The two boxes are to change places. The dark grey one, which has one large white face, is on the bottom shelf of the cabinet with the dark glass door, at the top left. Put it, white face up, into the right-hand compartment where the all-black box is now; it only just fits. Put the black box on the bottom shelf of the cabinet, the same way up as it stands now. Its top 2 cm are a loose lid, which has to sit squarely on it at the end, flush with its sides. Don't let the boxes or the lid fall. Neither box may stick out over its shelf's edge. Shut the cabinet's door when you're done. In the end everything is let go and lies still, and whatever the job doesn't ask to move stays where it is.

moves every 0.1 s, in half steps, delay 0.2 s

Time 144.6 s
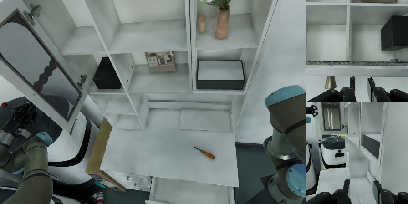C553 R626702370411526539540500592040 L331654384533500594501600500021

L533498494500498502500
L534498496
L533500498
L533500498
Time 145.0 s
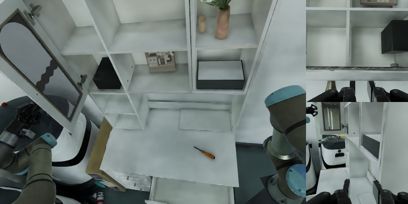C553 R626702370411526539540500592040 L337653383532500595500600500021

L533500498500498500500
L533498498
L533500500
L533500500
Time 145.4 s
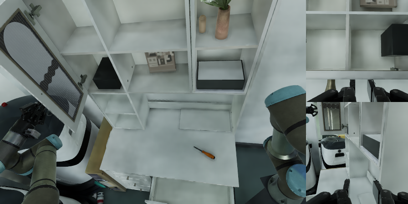C553 R626702370411526539540500592040 L343654382531500595500600500021

L532500502500498500500
L532498502
L534500504
L534500504
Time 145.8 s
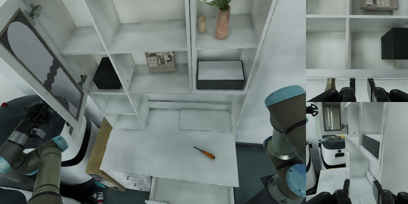C553 R626702370411526539540500592040 L349653382530500595500600500021

L534500504500498500500
L532500504
L532500506
L532500506
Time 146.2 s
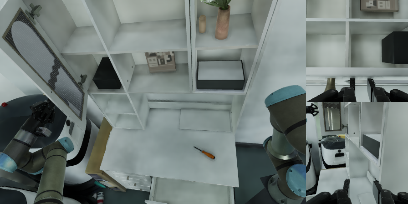C553 R626702370411526539540500592040 L355653383529500596500600500021

L533500506500498500500
L533500508
L533500508
L531500510
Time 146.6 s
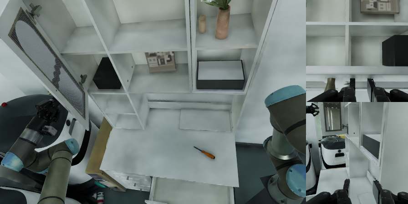C553 R626702370411526539540500592040 L361654384528500596500600500021

L532500510500498500500
L530500512
L532500510
L530500512
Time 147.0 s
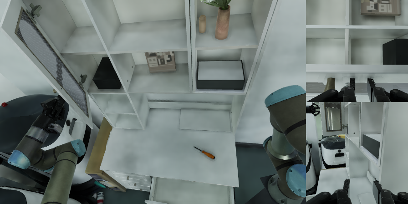C553 R626702370411526539540500592040 L366653386528500596500600500021

L532500512500498500500
L530500514
L530500514
L530502514
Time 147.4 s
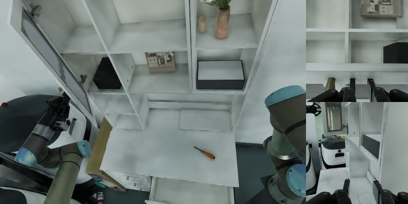C553 R626702370411526539540500592040 L372653388527500596500600500021

L530502514500498500500
L529500516
L529500516
L529500517500498502500
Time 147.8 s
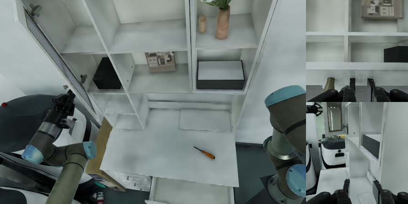C553 R626702370411526539540500592040 L377653391526500597500600500021

L529500517
L526500519
L526500519
L526498521500498500500
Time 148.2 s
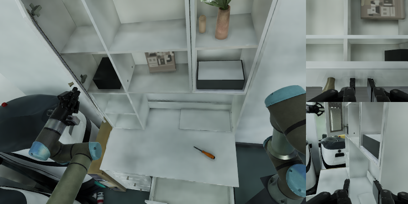C553 R626702370411526539540500592040 L382654394525500597500600500021

L526498519
L526498521
L526498521
L525496523500498500500
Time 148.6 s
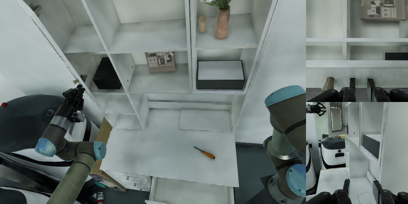C553 R626702370411526539540500592040 L387654398524500597500600500021

L525496523
L525498525
L523500524
L523498524502498500500
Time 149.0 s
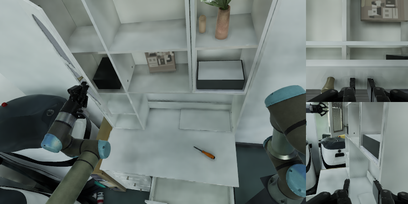C553 R626702370411526539540500592040 L391654402523501597500600499021

L523496524
L523496524
L520498526500498500500
L520498526
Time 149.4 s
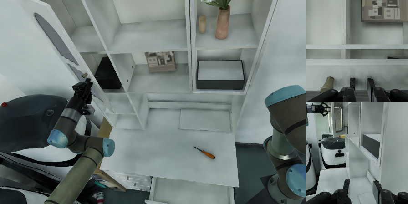C553 R626702370411526539540500592040 L395654406522500598500600500021

L520498526
L520498526
L520498528500498498500
L518498527
